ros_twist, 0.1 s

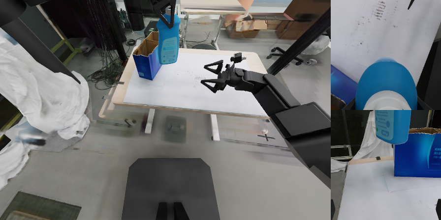R 595 -152 157, 32 95 -5, 95 -32 0, 98. L 662 16 329, 10 -37 -92, -97 -25 0, 51. Base. Camera 219 26 485, 50 0 -87, 0 -100 -1

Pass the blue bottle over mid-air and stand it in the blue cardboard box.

right_twist: {linear: {x: -0.076, y: -0.098, z: -0.054}, angular: {x: -0.10, y: 0.08, z: -0.26}}
right_gripper: {position: 0.100}
left_twist: {linear: {x: 0.087, y: 0.073, z: 0.106}, angular: {x: 0.04, y: -0.13, z: 0.41}}
left_gripper: {position: 0.009}
cmd_vel: {linear: {x: 0.000, y: 0.000}, angular: {z: 0.00}}
